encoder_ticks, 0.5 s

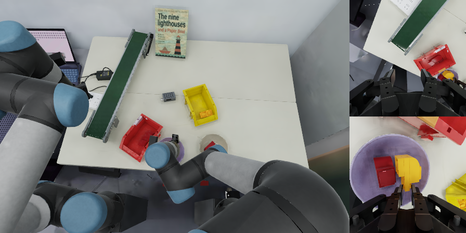R joints -147 -82 149 -167 -111 -48, 264 -19 61, 33 -21 -92, 92 -13 36, 14. L joints -190 -116 117 -89 -94 -38, 311 313 340, -5 -5 -100, 46 -89 3, 48. Camera 31 -18 931, 41 1 -91, 5 -100 1
381,1112,3748,146,788,1498,14,-118,726,3379,1041,984,1617,48

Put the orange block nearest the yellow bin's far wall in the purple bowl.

381,1112,3748,145,788,1498,29,-118,726,3379,1041,984,1617,48
